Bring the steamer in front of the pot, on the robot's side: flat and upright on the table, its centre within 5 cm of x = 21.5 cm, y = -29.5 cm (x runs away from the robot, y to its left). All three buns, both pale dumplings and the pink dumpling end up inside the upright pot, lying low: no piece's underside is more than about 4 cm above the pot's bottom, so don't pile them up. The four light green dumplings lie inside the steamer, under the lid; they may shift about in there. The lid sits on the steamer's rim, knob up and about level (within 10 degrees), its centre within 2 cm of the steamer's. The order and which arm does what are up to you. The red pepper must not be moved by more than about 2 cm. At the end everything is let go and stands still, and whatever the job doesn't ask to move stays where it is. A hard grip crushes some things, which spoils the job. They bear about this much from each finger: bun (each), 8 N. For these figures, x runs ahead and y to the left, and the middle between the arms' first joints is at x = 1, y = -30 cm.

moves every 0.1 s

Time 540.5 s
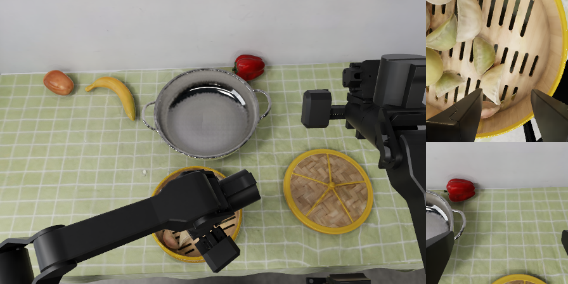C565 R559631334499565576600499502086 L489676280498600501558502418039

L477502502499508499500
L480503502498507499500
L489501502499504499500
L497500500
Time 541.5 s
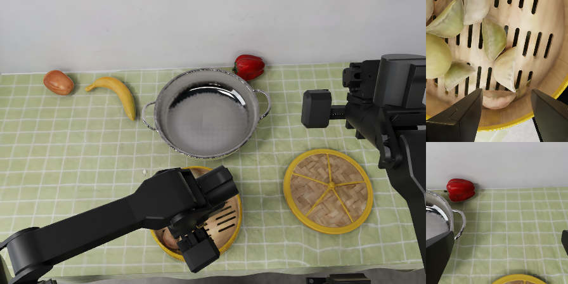C565 R559631334499565576600499502086 L483679281500600499551499414039

L500530499
L501534500
L500529500
L500521500
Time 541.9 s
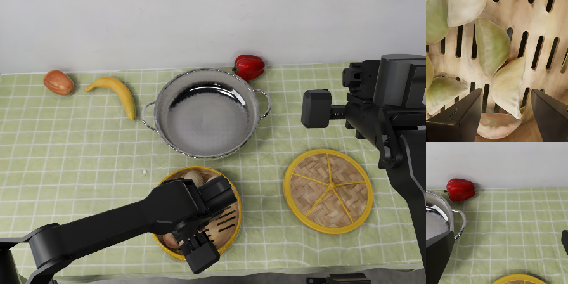C565 R559631334499565576600499502086 L483690280500600499552499415039

L501514500
L500512500
L500507500500499500495
L500503500500499500495
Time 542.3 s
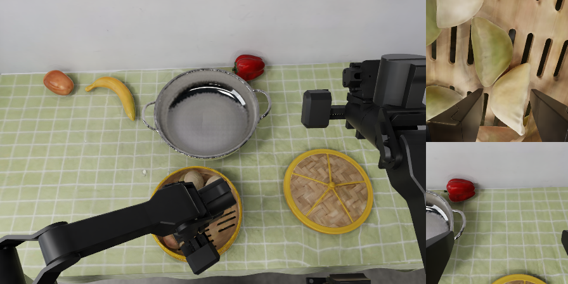C565 R559631334499565576600499502086 L483694280500600499552499415034

L500500499500500500495
L499501500500500500495
L499501500500500500495
L500500500500500500495
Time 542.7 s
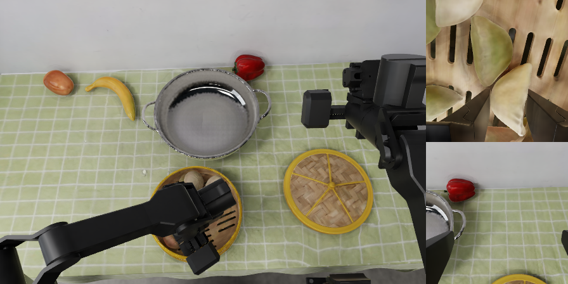C565 R559631334499565576600499502086 L483694280500600499552499415026

L500500499500500500495
L501500500500500500495
L500500500500500500495
L500500501500500500495
